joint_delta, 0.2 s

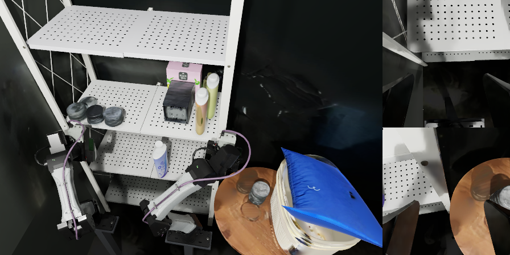R joints -52 56 85 -61 -39 -21, 212 -340 368, 91 -12 -41, -14 -99 -2, 81. L joints 32 45 72 -66 28 19, 190 267 297, 83 -4 -56, -2 -100 4, 87. Camera -445 -310 1234, 67 11 -73, 16 -99 0

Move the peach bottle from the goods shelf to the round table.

R608469561571545626499
